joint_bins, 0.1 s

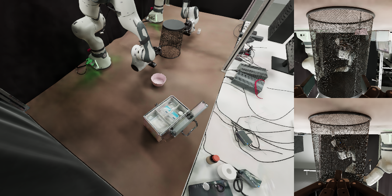R joints -2 28 10 -141 101 98 9, 410 -199 145, 9 100 -1, -100 9 0, 0. L joints 8 39 -21 -124 -87 103 -20, 450 158 146, -11 -99 -1, 99 -11 1, 88. Camera 824 -1099 768, -30 49 -82, 85 53 1

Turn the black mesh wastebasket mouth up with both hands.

128 128 128 128 129 128 128 1 128 129 128 128 128 128 129 253
